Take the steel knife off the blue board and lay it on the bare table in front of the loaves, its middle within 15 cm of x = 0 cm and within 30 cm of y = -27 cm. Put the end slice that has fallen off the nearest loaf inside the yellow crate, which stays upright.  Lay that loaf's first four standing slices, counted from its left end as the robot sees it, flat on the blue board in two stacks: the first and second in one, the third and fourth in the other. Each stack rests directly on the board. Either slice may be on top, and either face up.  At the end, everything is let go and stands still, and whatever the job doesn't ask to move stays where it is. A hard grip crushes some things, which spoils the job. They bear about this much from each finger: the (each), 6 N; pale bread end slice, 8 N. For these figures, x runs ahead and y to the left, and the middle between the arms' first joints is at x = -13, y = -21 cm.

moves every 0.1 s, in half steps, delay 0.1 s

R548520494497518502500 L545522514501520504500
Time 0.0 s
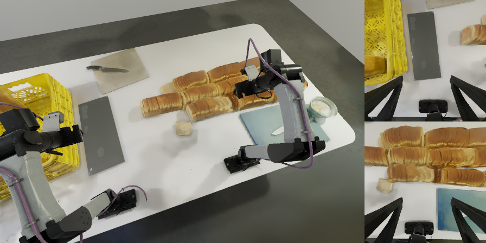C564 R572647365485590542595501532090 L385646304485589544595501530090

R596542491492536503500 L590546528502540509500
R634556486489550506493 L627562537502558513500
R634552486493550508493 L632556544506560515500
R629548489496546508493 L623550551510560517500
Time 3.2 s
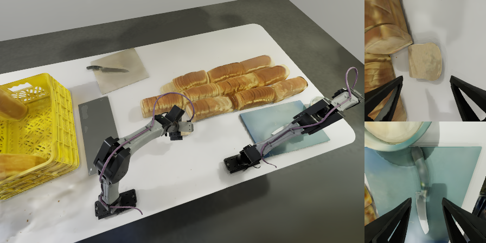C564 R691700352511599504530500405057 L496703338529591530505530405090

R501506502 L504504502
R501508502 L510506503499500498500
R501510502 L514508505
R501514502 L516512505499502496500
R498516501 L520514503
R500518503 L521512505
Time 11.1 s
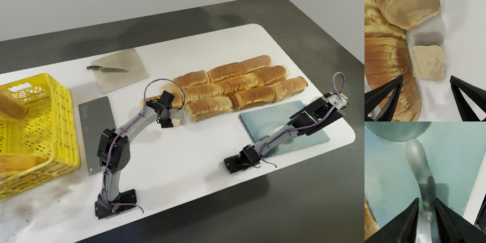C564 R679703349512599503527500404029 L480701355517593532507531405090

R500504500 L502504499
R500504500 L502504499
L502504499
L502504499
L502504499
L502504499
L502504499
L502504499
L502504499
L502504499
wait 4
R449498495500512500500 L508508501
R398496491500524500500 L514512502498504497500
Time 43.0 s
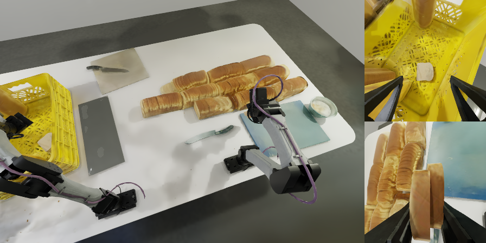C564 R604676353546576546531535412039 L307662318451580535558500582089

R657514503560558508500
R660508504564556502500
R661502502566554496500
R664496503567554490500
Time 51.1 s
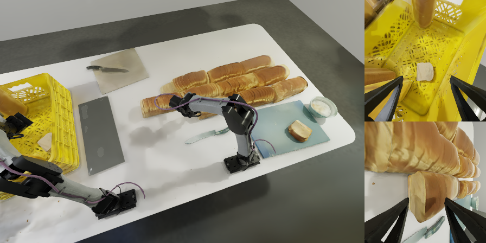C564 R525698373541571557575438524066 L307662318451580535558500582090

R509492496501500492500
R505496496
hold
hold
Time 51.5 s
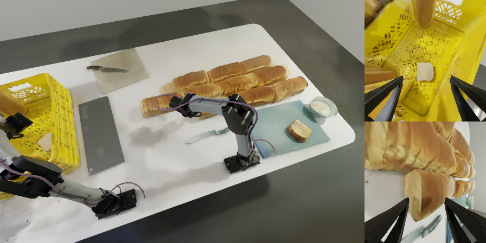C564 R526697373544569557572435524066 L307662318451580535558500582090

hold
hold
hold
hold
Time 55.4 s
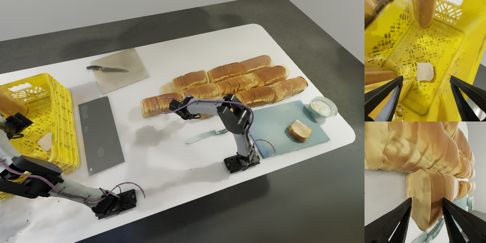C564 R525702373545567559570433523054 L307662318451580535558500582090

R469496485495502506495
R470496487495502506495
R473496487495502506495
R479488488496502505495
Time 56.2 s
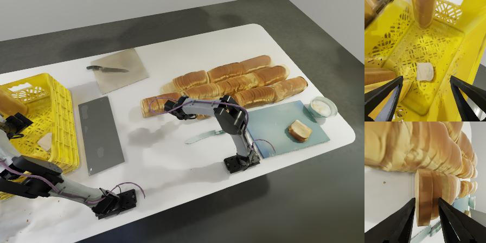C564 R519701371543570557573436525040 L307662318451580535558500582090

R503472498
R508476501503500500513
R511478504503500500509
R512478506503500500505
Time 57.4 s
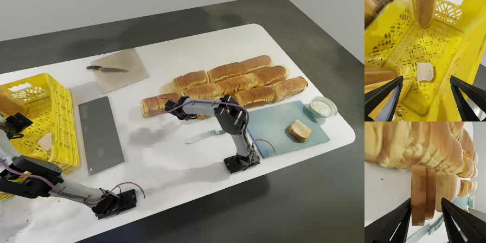C564 R520700370543571556572436525054 L307662318451580535558500582090

R502482503
R501492502
hold
hold
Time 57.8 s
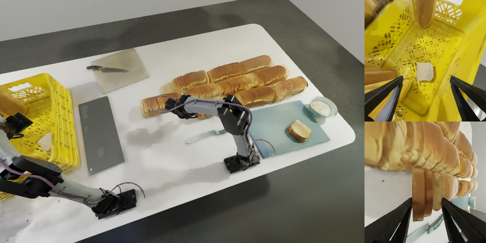C564 R520698370542571557573437525054 L307662318451580535558500582090

hold
hold
hold
hold
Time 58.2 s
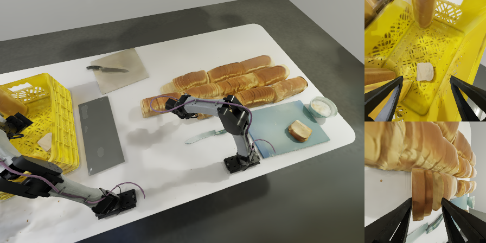C564 R521698370543570557573436525054 L307662318451580535558500582090

hold
R500510503499500508500
R501518502495500516500
R502528503492500523500
R503530500490500530500
R496530501489500536500
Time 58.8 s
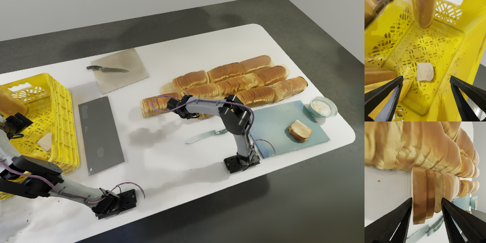C564 R523700371540573555576440525054 L307662318451580535558500582090

R490530500490498537500
R486532501489498538500
R486532501489496538500
R483524500490496530500
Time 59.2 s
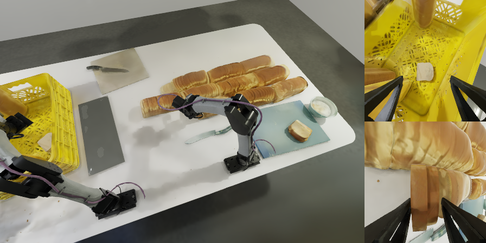C564 R525704371531580551583451526054 L307662318451580535558500582090

R482514499494496522500
R479508498498496517495
R482506496497496512495
R486506495497496510495
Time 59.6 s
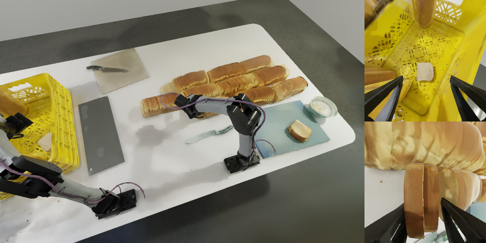C564 R524706372526582550586456527050 L307662318451580535558500582090

R489504496497498510500
R491502494499498508500
R493500498499498506500
R496500498
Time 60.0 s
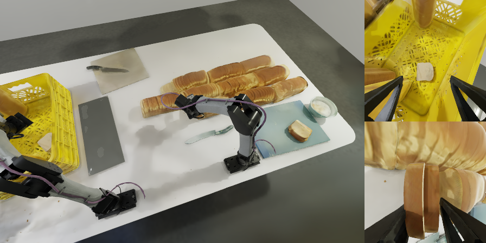C564 R523706371523584550587459528048 L307662318451580535558500582090

hold
R500502500500500500495
R502500499500500500495
R502500499500500500495
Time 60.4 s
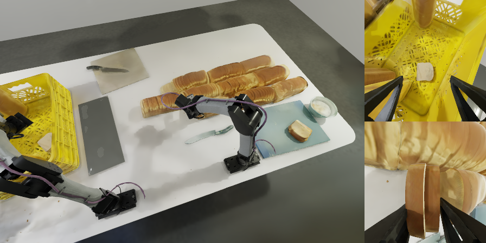C564 R522706371522584550587460529045 L307662318451580535558500582090

R502500499499500498495
R503500500499500498495
R501500502500500500495
R500500500500500500495
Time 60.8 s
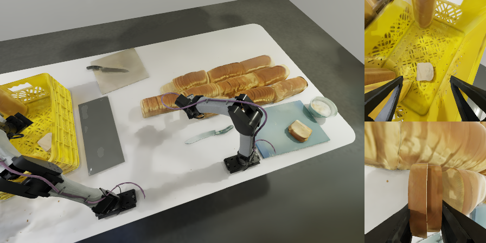C564 R522706371522584550587460529037 L307662318451580535558500582090

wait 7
R497490500
R493482498
R489472498
R484464499
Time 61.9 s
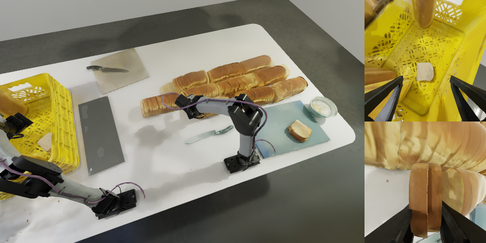C564 R523706371522584549587460529035 L307662318451580535558500582090

R486466501
R487476500
R491482502
R491484502
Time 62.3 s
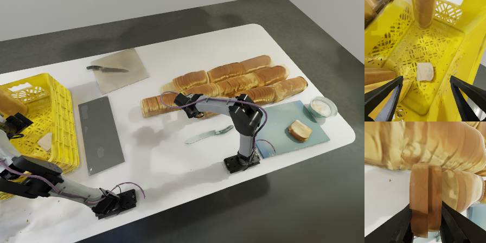C564 R522704371523584549586460530035 L307662318451580535558500582090

R490484503
R488484504505502504500
R489484506
R495490504
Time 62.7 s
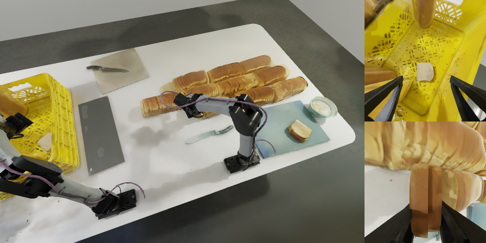C564 R521702371522584549587461529035 L307662318451580535558500582090

R500494503
R504498502
R504498502
R501498502
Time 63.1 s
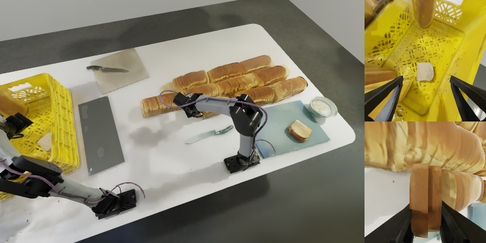C564 R520702371521584550587461529035 L307662318451580535558500582090

hold
R503460488
R504420475
R503386463
R506372458
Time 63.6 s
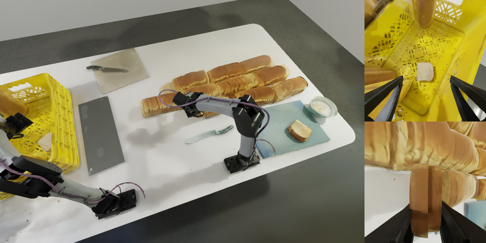C564 R519692368520584551588461529035 L307662318451580535558500582090

R531386457499508498500
R555404457498514497500
R602442469504542509500
R631468485515568526500
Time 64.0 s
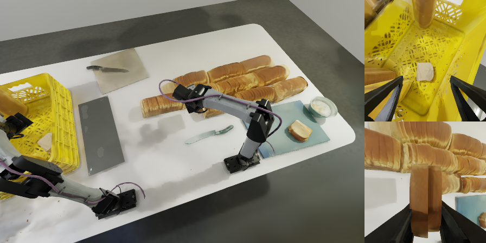C564 R523673363518583553591466523035 L307662318451580535558500582090

R659496499524588539500
R670512511531600545500
R665520514539600549500
R656520519547600550500
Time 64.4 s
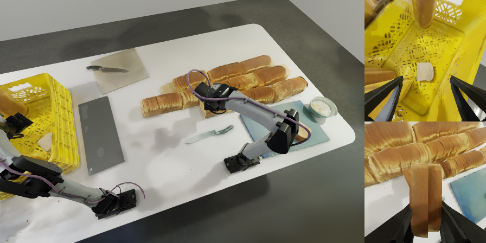C564 R548671362525581553597482481035 L307662318451580535558500582090

R655520517553598548500
R655518517557598547500
R655522514561596545500
R657524513564594542500
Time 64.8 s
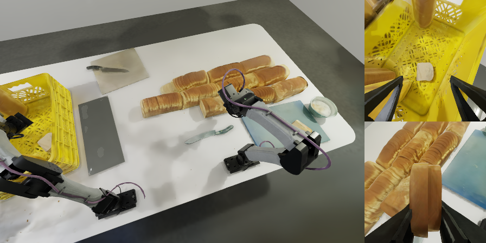C564 R579673361538573557568519429035 L307662318451580535558500582090

R657526510567590537500
R656526509571586532500
R653526508575584527500
R653526508578582524500
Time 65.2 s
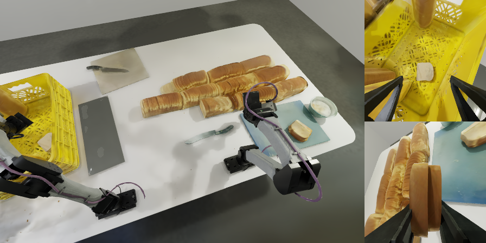C564 R608679357558562553520551417035 L307662318451580535558500582090

R647524510580574518500
R642520510584568512500
R630520513585562507500
R622520517584560502500
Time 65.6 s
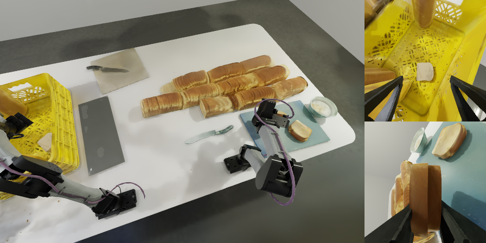C564 R630685352574552542485574434035 L307662318451580535558500582090

R589530526569538496500
R563532531557518490500
R537534533546504485500
R525534537541498485500
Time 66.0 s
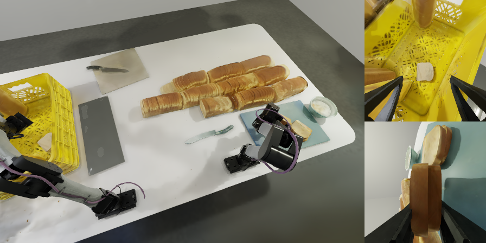C564 R643698351583545533470586458035 L307662318451580535558500582090

R515520534535494484500
R511506529532494483500
R507496522531494485500
R504502515525494487500
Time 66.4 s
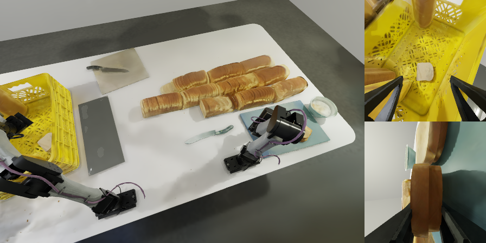C564 R645705354585538537474591467035 L307662318451580535558500582090

R500504510516494491500
R496504505509494496500
R497504502502494499500
R494510499498494501500
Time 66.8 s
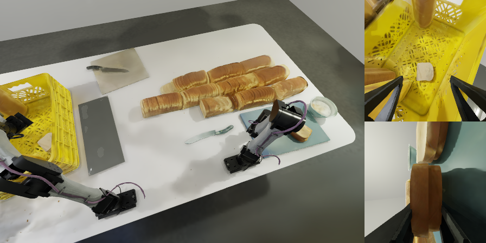C564 R646705355586533539477593472035 L307662318451580535558500582090

R493510498495494504510
R493508498492494506510
R488508491490494507515
R483506488490494510509
